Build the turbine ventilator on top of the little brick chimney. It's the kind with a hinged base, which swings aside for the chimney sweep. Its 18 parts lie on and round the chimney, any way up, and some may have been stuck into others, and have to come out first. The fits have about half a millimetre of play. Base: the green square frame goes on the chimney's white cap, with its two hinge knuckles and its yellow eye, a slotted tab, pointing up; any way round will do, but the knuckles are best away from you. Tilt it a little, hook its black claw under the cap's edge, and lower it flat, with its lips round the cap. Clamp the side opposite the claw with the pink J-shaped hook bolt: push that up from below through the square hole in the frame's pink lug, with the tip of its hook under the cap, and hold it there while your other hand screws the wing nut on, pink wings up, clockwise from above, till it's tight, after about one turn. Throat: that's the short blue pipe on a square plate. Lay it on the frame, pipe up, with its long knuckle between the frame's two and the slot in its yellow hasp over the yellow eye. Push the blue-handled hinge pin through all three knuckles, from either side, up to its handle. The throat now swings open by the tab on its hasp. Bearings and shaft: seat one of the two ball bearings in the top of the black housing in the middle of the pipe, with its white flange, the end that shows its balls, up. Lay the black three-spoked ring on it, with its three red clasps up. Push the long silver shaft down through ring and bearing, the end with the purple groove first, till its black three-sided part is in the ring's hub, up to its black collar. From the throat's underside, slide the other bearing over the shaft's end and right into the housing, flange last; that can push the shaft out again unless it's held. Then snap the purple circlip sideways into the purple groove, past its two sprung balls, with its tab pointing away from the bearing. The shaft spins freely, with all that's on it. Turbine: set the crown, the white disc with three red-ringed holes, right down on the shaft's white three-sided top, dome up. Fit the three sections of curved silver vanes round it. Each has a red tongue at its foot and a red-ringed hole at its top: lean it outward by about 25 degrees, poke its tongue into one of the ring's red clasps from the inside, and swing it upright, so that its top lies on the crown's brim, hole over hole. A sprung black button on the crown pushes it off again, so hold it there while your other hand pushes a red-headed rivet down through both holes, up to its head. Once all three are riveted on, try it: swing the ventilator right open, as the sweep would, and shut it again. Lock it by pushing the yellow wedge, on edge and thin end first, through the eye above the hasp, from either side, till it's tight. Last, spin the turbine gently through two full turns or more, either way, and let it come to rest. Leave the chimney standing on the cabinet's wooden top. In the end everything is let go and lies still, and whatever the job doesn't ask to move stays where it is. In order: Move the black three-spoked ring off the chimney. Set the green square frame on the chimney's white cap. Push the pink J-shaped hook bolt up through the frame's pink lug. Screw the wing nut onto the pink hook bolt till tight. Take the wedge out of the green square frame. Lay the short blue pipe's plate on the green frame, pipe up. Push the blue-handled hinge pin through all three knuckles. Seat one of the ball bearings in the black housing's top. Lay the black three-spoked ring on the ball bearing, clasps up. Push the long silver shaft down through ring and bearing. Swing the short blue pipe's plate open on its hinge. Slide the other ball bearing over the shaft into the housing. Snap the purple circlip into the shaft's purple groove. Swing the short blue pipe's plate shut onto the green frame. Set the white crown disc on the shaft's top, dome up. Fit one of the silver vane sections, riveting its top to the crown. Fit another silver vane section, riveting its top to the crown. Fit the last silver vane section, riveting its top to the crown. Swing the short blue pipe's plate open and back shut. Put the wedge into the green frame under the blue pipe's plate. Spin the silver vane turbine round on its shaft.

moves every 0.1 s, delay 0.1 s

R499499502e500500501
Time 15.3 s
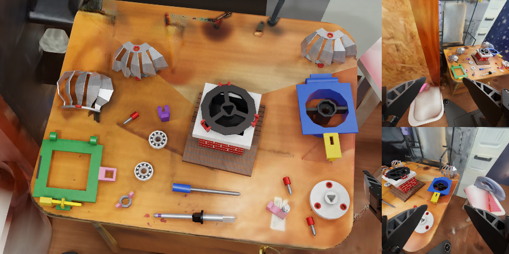C567 R577701316478562575596501527083e565651195 L403665290529559576594498465083e435641182

R497495507502501501500e502501502
R494488515504501502500e504502505
R490482522505501503500e506503508
R487476527507502505500e508504511
